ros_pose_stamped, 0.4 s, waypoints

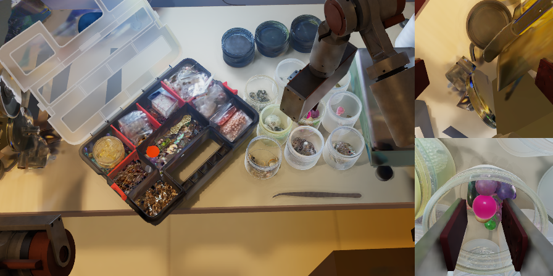R 552 -211 58, -2 -1 -100, 70 -71 -1, 28. L 473 414 116, -1 0 -100, 68 73 -1, 84. Camera 63 5 986, 42 -1 -91, -3 -100 0
right_pose: {position: {x: 0.5522, y: -0.2115, z: 0.0581}, orientation: {x: -0.926, y: -0.378, z: 0.008, w: 0.000}}
right_gripper: {position: 0.0276}
left_pose: {position: {x: 0.4735, y: 0.4145, z: 0.1162}, orientation: {x: -0.366, y: -0.931, z: 0.003, w: 0.005}}
left_gripper: {position: 0.0840}

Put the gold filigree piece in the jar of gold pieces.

right_pose: {position: {x: 0.5498, y: -0.2035, z: 0.1139}, orientation: {x: -0.949, y: -0.315, z: 0.005, w: 0.002}}
left_pose: {position: {x: 0.4729, y: 0.4142, z: 0.1159}, orientation: {x: -0.365, y: -0.931, z: 0.003, w: 0.005}}
